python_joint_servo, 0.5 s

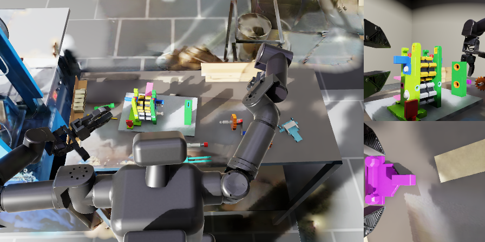R joints 73 -149 -38 -24 33 -68 12, 582 -461 41, 23 -8 -97, 33 94 0, 81. L joints -72 95 -98 -113 -29 -28 34, 414 232 154, 62 -79 0, 0 0 -100, 38. Camera -323 -65 1276, 52 -1 -85, -2 -100 0
right.servo_j([1.277, -2.602, -0.661, -0.421, 0.572, -1.190, 0.204])
right.gripper.move(0.081)
left.servo_j([-1.254, 1.666, -1.716, -1.972, -0.509, -0.482, 0.600])
left.gripper.move(0.038)

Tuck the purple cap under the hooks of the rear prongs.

right.servo_j([1.369, -2.662, -0.620, -0.288, 0.597, -1.200, 0.083])
right.gripper.move(0.082)
left.gripper.move(0.039)
